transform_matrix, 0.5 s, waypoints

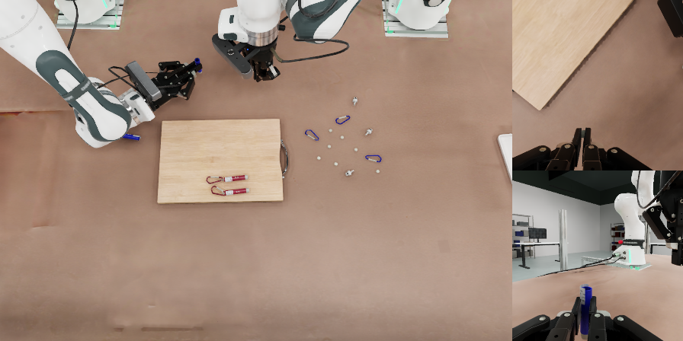R 256 -147 86, -63 77 1, 77 63 -1, 13. L 312 26 130, 1 -2 -100, -77 -64 0, 7. Camera 872 23 1030, -32 0 -95, -1 100 0
right matrix: 0.010 0.774 -0.633 0.256 0.001 0.634 0.774 -0.147 1.000 -0.008 0.006 0.086; gripper: 0.013
left matrix: 0.641 -0.767 0.011 0.312 -0.767 -0.642 -0.015 0.026 0.019 0.001 -1.000 0.130; gripper: 0.007

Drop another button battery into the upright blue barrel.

right matrix: 0.011 0.774 -0.634 0.256 0.000 0.634 0.774 -0.146 1.000 -0.008 0.007 0.086; gripper: 0.000
left matrix: 0.639 -0.769 -0.021 0.262 -0.768 -0.639 0.029 -0.104 -0.036 -0.002 -0.999 0.156; gripper: 0.000
